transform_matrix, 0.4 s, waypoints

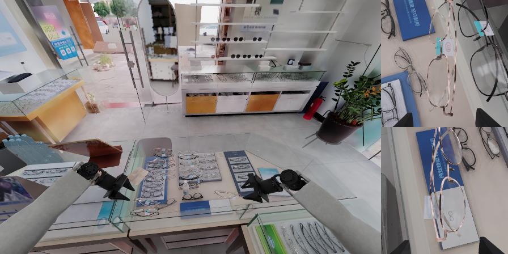R 454 -209 53, 10 69 -71, 99 -13 0, 47. L 441 341 62, -14 -69 -71, -98 20 0, 43. Base. Camera 153 60 713, 77 -1 -64, 0 -100 1
right matrix: 0.094 0.991 0.096 0.454 0.707 -0.134 0.695 -0.209 0.701 0.003 -0.713 0.053; gripper: 0.047
left matrix: -0.143 -0.979 -0.144 0.441 -0.698 0.203 -0.687 0.341 0.702 0.003 -0.712 0.062; gripper: 0.043
base: 0.000 0.000 0.000

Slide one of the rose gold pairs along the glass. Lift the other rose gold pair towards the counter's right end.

right matrix: 0.095 0.990 0.099 0.460 0.706 -0.138 0.695 -0.191 0.702 0.004 -0.713 0.023; gripper: 0.048
left matrix: -0.190 -0.968 -0.161 0.449 -0.697 0.249 -0.672 0.330 0.691 -0.015 -0.723 0.036; gripper: 0.044
